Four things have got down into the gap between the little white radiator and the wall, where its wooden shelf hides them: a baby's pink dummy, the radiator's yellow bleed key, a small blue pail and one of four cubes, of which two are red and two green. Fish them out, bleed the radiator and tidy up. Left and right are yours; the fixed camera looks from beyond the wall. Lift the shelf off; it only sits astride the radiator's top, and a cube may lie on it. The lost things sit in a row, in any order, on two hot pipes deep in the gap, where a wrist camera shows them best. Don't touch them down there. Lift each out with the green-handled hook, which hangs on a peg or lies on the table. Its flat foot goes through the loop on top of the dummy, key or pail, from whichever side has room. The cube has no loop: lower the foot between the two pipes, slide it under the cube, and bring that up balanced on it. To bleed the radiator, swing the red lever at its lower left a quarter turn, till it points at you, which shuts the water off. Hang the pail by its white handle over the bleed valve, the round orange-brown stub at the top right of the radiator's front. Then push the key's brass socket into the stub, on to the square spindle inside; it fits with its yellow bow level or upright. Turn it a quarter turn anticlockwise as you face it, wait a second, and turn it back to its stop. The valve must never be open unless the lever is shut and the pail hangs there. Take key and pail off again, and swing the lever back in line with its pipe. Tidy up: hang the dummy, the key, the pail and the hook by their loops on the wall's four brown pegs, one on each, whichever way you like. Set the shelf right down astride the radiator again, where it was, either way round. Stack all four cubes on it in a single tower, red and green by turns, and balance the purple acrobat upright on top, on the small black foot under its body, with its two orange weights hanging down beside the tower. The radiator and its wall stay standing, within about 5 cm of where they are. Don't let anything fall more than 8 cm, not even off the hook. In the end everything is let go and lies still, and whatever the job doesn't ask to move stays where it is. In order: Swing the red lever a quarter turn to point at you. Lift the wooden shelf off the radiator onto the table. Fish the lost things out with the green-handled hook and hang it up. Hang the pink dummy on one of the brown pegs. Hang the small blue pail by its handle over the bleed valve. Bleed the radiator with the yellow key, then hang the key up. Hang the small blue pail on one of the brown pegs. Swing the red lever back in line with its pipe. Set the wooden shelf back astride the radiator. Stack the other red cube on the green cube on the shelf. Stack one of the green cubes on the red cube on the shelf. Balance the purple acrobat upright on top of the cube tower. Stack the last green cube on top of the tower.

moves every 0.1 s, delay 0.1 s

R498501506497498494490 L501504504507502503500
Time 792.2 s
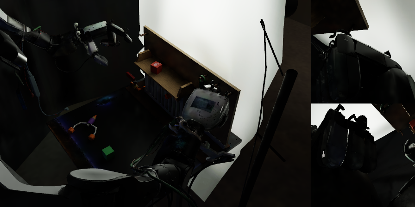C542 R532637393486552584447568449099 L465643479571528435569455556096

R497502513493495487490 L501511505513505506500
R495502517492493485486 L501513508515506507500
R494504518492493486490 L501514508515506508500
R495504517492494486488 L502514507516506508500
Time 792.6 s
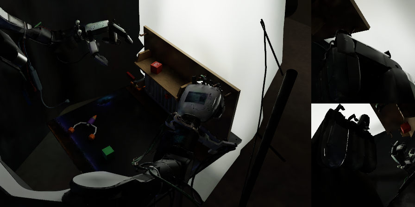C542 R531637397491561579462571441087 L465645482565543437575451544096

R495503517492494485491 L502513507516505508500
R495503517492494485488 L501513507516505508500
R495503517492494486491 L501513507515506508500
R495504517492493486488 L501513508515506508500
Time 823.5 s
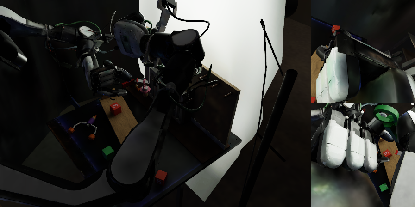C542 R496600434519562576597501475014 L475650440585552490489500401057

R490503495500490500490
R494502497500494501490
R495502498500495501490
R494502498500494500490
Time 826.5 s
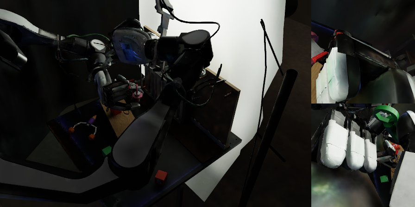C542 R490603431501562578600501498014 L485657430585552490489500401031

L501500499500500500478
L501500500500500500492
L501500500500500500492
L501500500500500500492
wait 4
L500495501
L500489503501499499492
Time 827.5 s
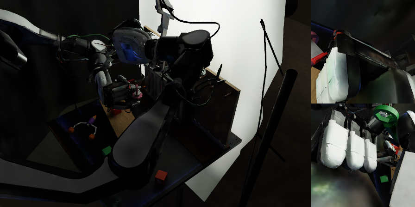C542 R490603431501562578600501498014 L485657430585552489488499401011

L500490503
L500494502
L492498503
R500502500 L486500502
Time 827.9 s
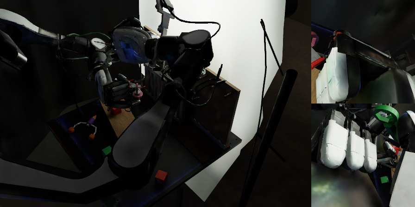C542 R490602431501562579600502498014 L485656429585552490488500401011

L488500503
L487500504
L487499503
L487499503
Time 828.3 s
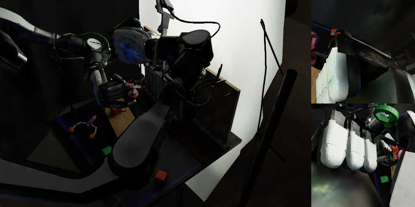C542 R490602431501562579600502498014 L481656429585552490488500401011

L491499503
L492499503
L492499503
L491499502
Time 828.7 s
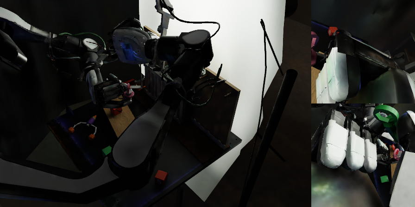C542 R490602431501562578600502498014 L478656429585552490488500401011

L491499503
L492499502
L494499503
L497499502
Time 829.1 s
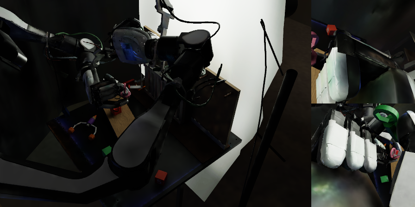C542 R490602431501562578600502498014 L476656429585552490488500401011

L499499502
L499499501
L499499501
L499499501
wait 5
R511501502500505500490 L492498513499497500492
R523502505500509500490 L485496526499494500492
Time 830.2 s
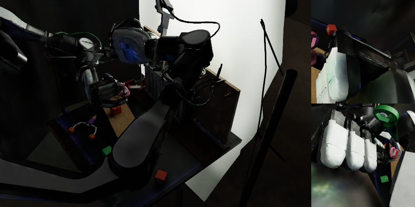C542 R490602431501562579600502497014 L475655430585551491489500401011

R522502505500508500490 L485497527500495501492
R518502505500510500490 L493494531500492501492
R515502505500511501490 L502492536500489500492
R514501505500512501490 L505491540500487499492
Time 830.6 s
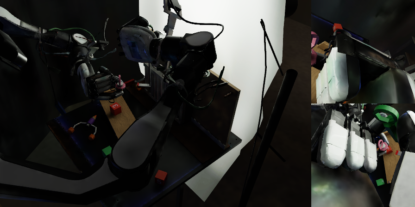C542 R497603434511561578599501486014 L471654439585552497497498400011

R510501502500508500490 L503494529501491499492
R510501503500509500490 L503494528501491500492
R512502506500511500490 L504493533500490500492
R513501507501512500490 L504491536500489499492
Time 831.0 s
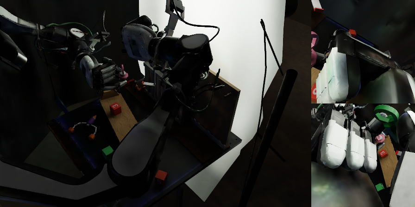C542 R501603435520562576596502473014 L473652451585552508510498400011

R513502506500512500490 L504491540500487499492
R513502506500513500490 L504491540500487500492
R513502507501512500490 L504492538500488500492
R513502507501512500490 L505491538500488499492
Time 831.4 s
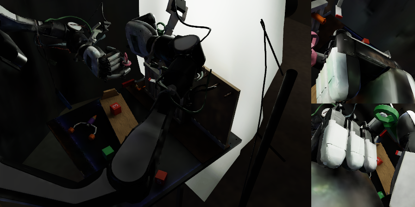C542 R506604438533561572590502457014 L475649465583552521525498403011

R514502507500513500490 L506492539500488499492
R512501506500512500490 L507492535500489499492
R512501508500513500490 L508493534500489500492
R512501511500514500490 L510493534499489500492
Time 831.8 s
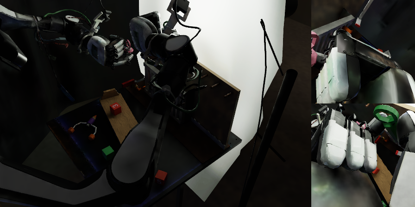C542 R511604441544562565582503443014 L476645480579551534541497409011

R509500509501511499490 L509494525500492499492
R509500511501511499490 L513498517500497499492
R513502511500515500490 L518501511
R515501512501516499490 L522502508
